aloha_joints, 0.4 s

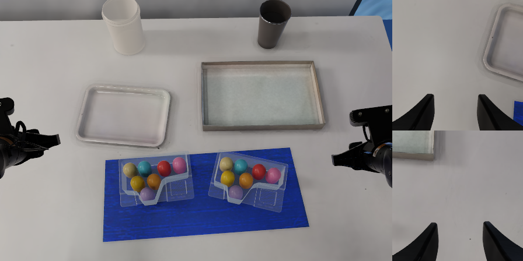R joints -2 70 -46 -10 44 -5, 280 -349 170, 45 -18 -87, 4 -97 22, 40. L joints 12 69 -48 0 42 0, 294 361 187, 51 15 -85, 22 -98 -4, 39. Camera 9 1 855, 42 1 -91, 0 -100 -1
[0.210, 1.200, -0.845, 0.004, 0.737, -0.003, 0.40, -0.043, 1.219, -0.799, -0.179, 0.771, -0.083, 0.40]

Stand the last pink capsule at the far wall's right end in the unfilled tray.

[0.210, 1.200, -0.845, 0.004, 0.737, -0.003, 0.39, -0.210, 1.197, -0.839, 0.008, 0.735, -0.008, 0.39]
